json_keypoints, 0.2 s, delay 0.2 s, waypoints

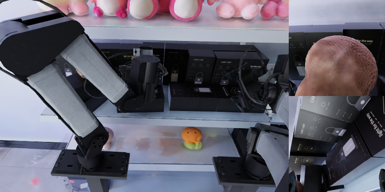R 230 -199 150, 85 37 -39, -19 -47 -86, 97. L 288 111 176, 98 16 -9, 16 -99 -5, 97. Camera -315 60 499, 80 4 -59, 6 -100 0
{"right": {"points": [128.5, -242.9, 196.7, 241.5, -171.8, 201.0, 218.8, -226.4, 99.7]}, "left": {"points": [170.1, 91.8, 186.3, 297.4, 53.5, 173.3, 278.8, 168.9, 178.7]}}

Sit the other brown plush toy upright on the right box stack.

{"right": {"points": [128.3, -242.4, 196.8, 241.4, -171.1, 201.1, 218.4, -226.4, 99.2]}, "left": {"points": [130.5, 91.6, 196.3, 258.7, 56.0, 183.6, 237.0, 172.0, 188.4]}}
